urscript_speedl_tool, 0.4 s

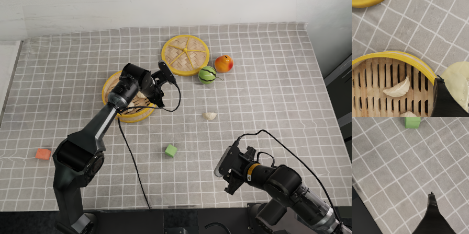R 148 705 129, -35 87 34, 53 -11 84, 40. L -77 744 398, 15 95 26, 51 15 -84, 24. Camera 872, -1 92 38, 100 1 0

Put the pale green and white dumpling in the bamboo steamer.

speedl(in_tool([0.000, 0.000, 0.000, 0.00, 0.00, 0.00]), a=5) # right
rq_move(153) # right
speedl(in_tool([-0.045, -0.105, 0.008, 0.07, -0.01, 0.10]), a=5) # left
rq_move(204) # left
